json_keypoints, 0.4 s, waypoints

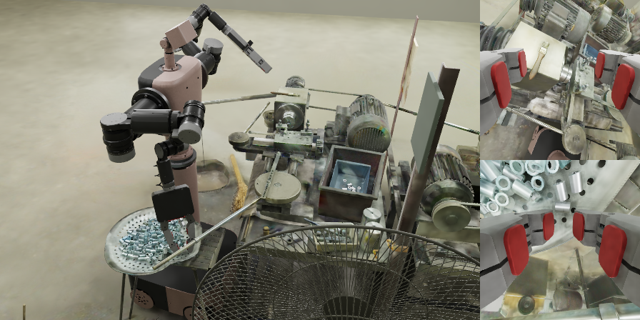R 211 -389 36, 28 -24 -93, 79 60 8, 32. L 261 496 454, 78 0 -63, 30 -87 38, 106. Camera 851 -1469 1318, -29 77 -56, 94 35 0
{"right": {"points": [177.7, -360.0, 147.3, 190.3, -404.5, 33.6, 231.8, -373.1, 37.9]}, "left": {"points": [167.8, 495.9, 529.2, 280.4, 440.8, 477.9, 242.4, 550.8, 430.4]}}

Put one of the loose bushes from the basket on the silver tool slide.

{"right": {"points": [172.1, -357.8, 143.2, 184.8, -402.3, 29.4, 227.0, -370.6, 34.0]}, "left": {"points": [167.8, 495.8, 529.3, 280.5, 440.6, 478.1, 242.4, 550.9, 430.5]}}
